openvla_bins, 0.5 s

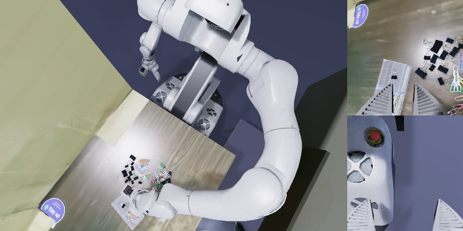R -164 -297 1357, -5 26 96, -84 -54 10, 119. L -202 402 869, -44 34 83, 48 -69 54, 38. Base. Camera 1047, 0 -18 -98

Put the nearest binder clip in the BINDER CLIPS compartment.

128 128 128 128 128 128 253 128 129 127 128 128 127 85 128 128 128
